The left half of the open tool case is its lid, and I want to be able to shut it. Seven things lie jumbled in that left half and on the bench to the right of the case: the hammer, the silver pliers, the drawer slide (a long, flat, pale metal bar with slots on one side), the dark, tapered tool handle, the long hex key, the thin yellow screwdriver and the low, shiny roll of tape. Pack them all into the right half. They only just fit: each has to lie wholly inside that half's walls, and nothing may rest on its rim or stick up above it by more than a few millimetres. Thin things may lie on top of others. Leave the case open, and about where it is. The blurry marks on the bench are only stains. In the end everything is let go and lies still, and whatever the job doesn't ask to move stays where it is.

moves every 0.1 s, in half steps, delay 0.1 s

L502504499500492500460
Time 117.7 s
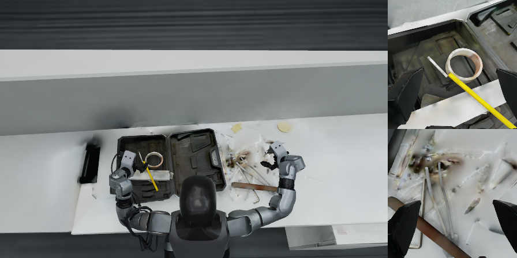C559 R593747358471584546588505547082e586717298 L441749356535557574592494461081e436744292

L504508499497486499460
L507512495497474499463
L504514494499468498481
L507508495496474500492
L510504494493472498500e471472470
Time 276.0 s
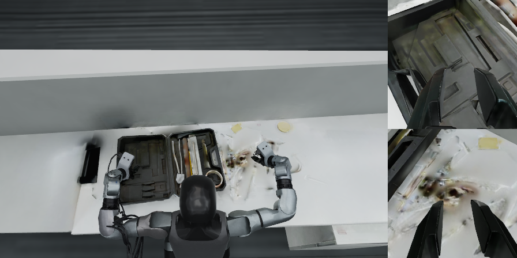C559 R578752366459573555580501560030e587714295 L436753351535569563589497454031e426724280

hold
hold
hold
hold
hold
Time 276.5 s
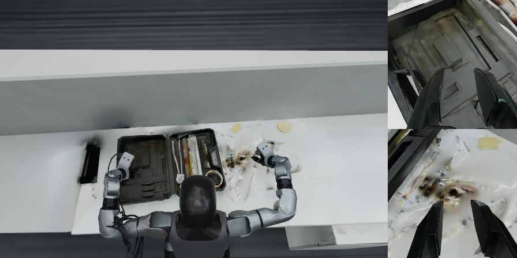C559 R578752366459573555580501560030e587714295 L436753351535569563589497454031e426724280

done
